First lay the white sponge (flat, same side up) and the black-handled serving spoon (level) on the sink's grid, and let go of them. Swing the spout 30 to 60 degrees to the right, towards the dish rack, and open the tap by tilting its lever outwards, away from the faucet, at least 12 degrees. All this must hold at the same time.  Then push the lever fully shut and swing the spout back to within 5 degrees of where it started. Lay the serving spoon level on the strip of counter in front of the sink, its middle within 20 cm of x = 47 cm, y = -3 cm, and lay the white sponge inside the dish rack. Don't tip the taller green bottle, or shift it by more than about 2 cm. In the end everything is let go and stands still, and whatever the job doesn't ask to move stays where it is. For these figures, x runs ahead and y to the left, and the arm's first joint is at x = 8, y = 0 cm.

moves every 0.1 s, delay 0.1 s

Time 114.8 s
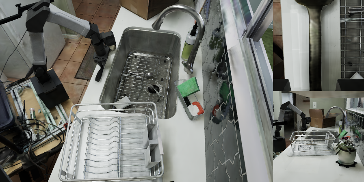C554 R449709443502596529597504478015

R494500505502497500516
R495498505502497499515
R497497504
R498487502
R500478501
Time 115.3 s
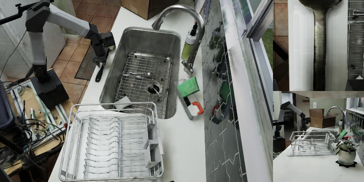C554 R447710444501595530598505481029

R501465501
R505454502
R511461504502500495500
R512474504502500494500
R508487503501500497500
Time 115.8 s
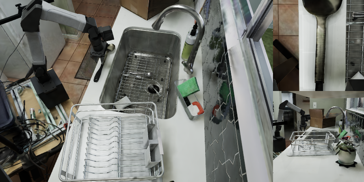C554 R446699444501595531598505481029

R504491501
R505491501
R506491501
R505493501
R502496501
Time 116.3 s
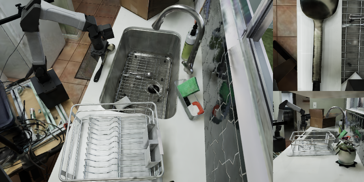C554 R447698445501595531598505481029

R501498500
hold
hold
hold
hold
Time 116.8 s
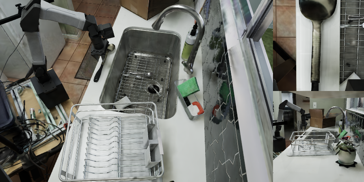C554 R448698445501595531598505481029

R509500491499505500530
R518501482499510500530
R527503473499515500516
R530510464498519503500
R527515464497519505500
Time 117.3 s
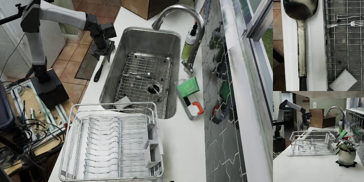C554 R456695439509595532596501471058

R527516465497520505500
R527515464497520505500
R526515464497520505500
R524522465496521506500
R523529466497522506500
